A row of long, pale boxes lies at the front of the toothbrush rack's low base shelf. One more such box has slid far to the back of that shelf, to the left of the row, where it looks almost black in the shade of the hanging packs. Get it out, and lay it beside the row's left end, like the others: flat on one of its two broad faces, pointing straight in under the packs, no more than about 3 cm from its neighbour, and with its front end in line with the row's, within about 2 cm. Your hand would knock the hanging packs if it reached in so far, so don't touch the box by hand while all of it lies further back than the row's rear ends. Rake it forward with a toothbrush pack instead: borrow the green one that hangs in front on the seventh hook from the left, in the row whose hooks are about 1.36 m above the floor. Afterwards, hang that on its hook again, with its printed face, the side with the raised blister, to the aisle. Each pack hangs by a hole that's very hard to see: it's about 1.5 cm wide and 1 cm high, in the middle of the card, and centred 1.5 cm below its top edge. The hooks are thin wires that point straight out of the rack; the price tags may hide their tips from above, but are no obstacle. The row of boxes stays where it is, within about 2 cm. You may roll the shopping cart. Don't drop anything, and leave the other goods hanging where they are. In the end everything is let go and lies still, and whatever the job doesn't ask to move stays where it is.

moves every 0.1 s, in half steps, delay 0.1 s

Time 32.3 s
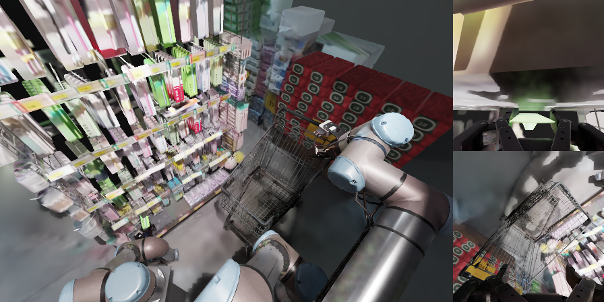C549 R592636361500588547400499502087 L343889388458540582411500454060

L494498545500532500490
L511498534500536500490
L522498528500540500490
L532498523500540500490
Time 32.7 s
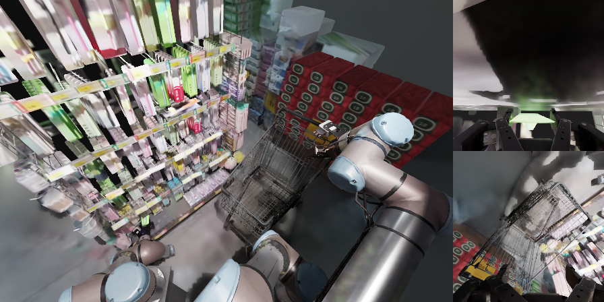C549 R592636361500588547400499502087 L344889393470540586406500467060

L500500500500500500490
L500500500500500500490
L498496493500492500490
L499496491500492500490
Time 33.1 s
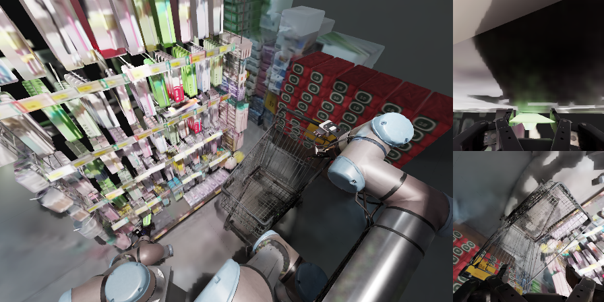C549 R592636361500588547400499502087 L345890393473541587405500470060

L502496494
L501496496
L500496500
L499496502
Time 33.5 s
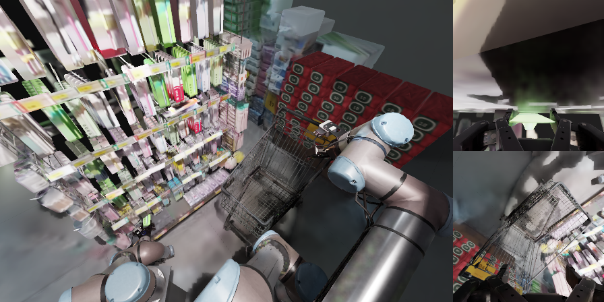C549 R592636361500588547400499502087 L345890392471541586405500468060

L499496504
L499496504
L499496504
L499498502
L499498502
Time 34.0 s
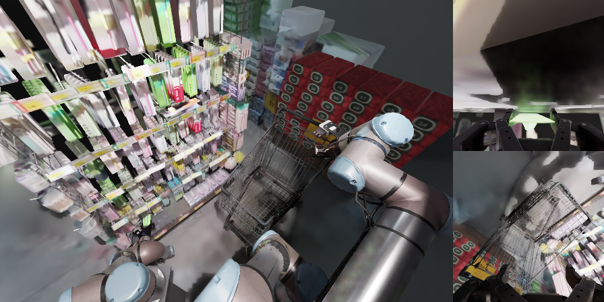C549 R592636361500588547400499502087 L345890392471541587405500468060

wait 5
L501500498
L503498499
L504496500
L506496500
L506494500
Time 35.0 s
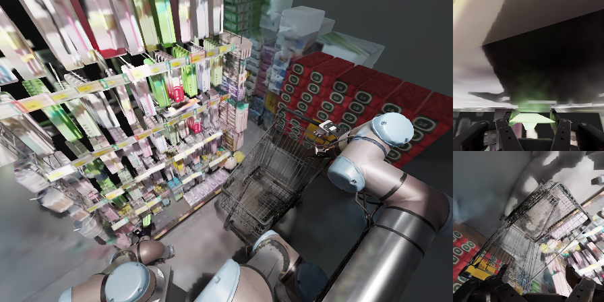C549 R592636361500588547400499502087 L346889392471541587405500468060

L506494502
L506494502
L506494502
L506494500
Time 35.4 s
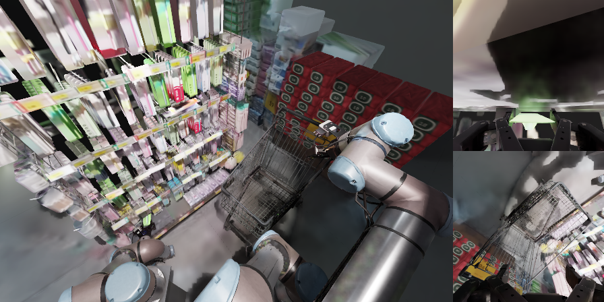C549 R592636361500588547400499502087 L346889392471541587405500468060

L504496500
L504496500
L506496502
L506496502
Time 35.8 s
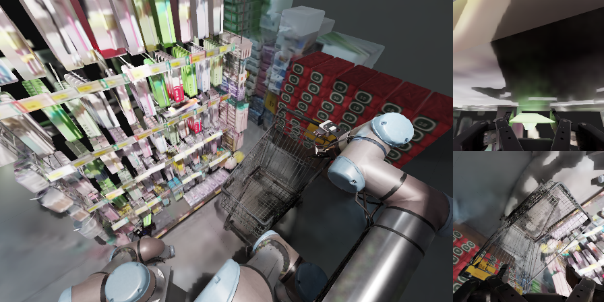C549 R592636361500588547400499502087 L347888392471541587405500468060

L506496502
L506496502
L506494502
L506494500
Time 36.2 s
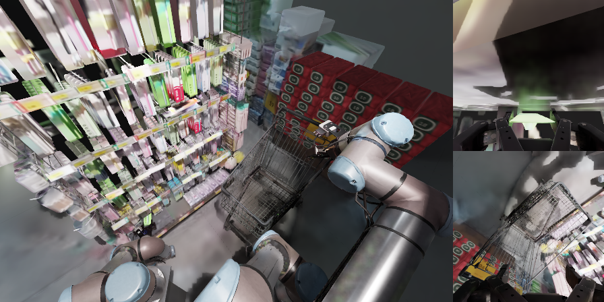C549 R592636361500588547400499502087 L348888392471541587405500468060

L506494500
L508494501
L508496501500498500490
L507496503
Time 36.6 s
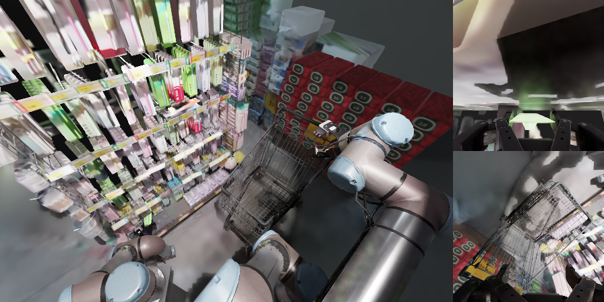C549 R592636361500588547400499502087 L349887392471541587405500468060

L506496502
L506498502
L506498502
L506498502
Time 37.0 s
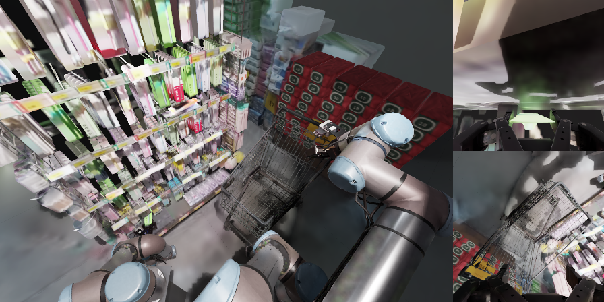C549 R592636361500588547400499502087 L349887393470541586406500467060

L506498502
L507498503
L507498503
L507498503
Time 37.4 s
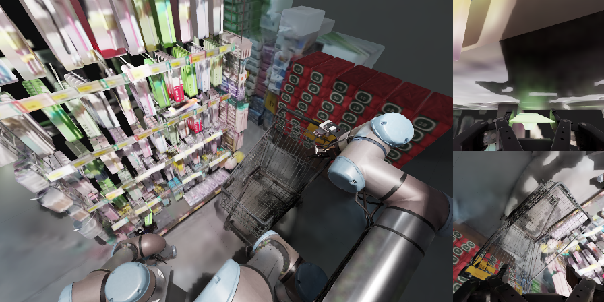C549 R592636361500588547400499502087 L350886393470541586406500467060

L507498503
L507498503
L507498503
L507498503
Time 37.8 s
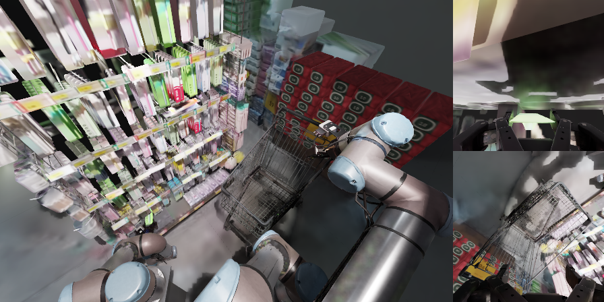C549 R592636361500588547400499502087 L351886393470541586406500467060

L506500502
L506500502
L506500502
L507500503
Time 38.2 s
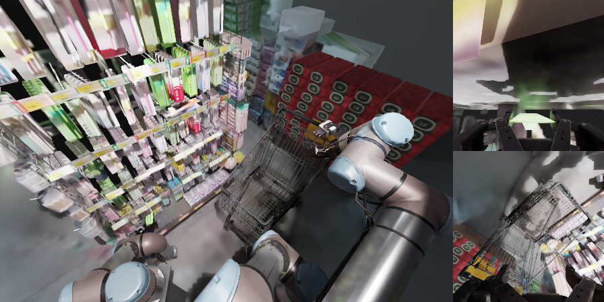C549 R592636361500588547400499502087 L352886393470541586406500467060

L508500501
L508500501500498500490
L508498501
L507498503
